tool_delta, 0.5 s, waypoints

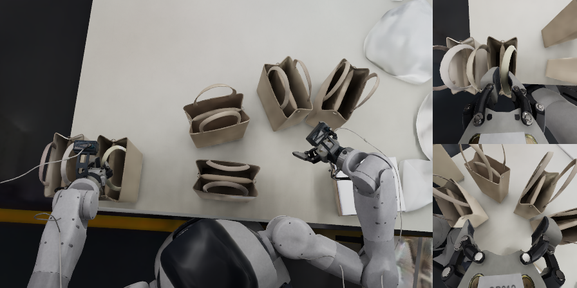R 288 1144 280, -61 56 55, 68 1 74, 126. L -372 1153 196, 0 81 59, 100 1 -2, 14. Camera 1510, 0 97 22, 100 0 0

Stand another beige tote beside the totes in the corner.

L496497502500500500486
